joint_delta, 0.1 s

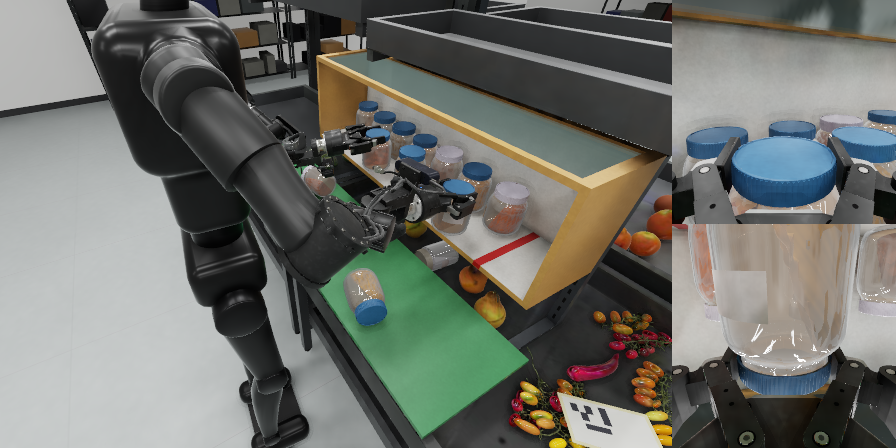R joints 28 -35 28 85 -123 -20 -29, 511 -231 334, 97 19 -14, -19 98 -1, 69. L joints -30 11 -20 -67 -38 -39 -33, 489 94 340, 93 -34 15, -34 -94 -1, 69. Camera -9 -719 769, 31 71 -63, 91 -41 -1

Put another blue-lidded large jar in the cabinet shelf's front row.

R539545505419522509541460 L477435463615474480567459
